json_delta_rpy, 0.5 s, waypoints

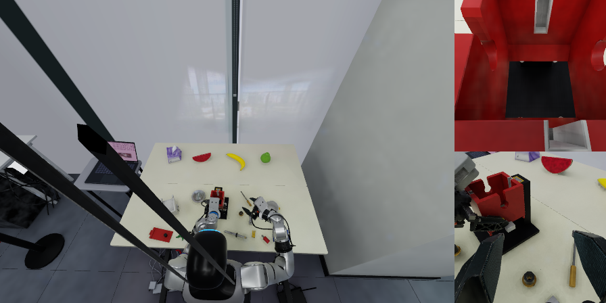R 315 -145 168, 63 72 -29, 75 -66 0, 61. L 353 22 75, 82 -7 -57, -9 -100 0, 80. Camera -76 -66 1005, 67 3 -74, 1 -100 -3

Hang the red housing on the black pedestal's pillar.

{"right": {"position": {"x": -26.5, "y": -1.1, "z": -26.2}, "rotation": {"roll": -2.9, "pitch": 1.8, "yaw": 4.4}, "grip": 0.38}, "left": {"position": {"x": 0.9, "y": -0.3, "z": 1.9}, "rotation": {"roll": -0.4, "pitch": -0.4, "yaw": -0.1}, "grip": 1.00}}
